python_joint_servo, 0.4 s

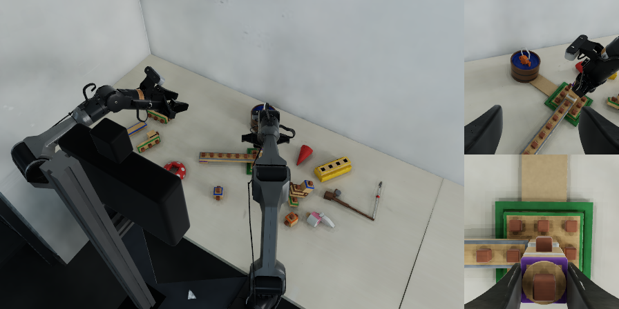R joints 30 126 -106 1 59 0, 441 -45 100, 23 14 -96, 49 -87 -1, 31. L joints -15 54 -56 -15 38 11, 279 180 347, 78 -38 -50, -40 -91 8, 57. Camera -346 -411 1176, 51 33 -79, 53 -85 -1
right.servo_j([0.518, 2.197, -1.858, 0.022, 1.021, -0.008])
right.gripper.move(0.031)
left.servo_j([-0.263, 0.948, -0.981, -0.262, 0.668, 0.198])
left.gripper.move(0.057)

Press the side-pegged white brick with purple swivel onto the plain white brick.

right.servo_j([0.519, 2.207, -1.856, 0.020, 1.017, -0.007])
right.gripper.move(0.000)
left.gripper.move(0.058)
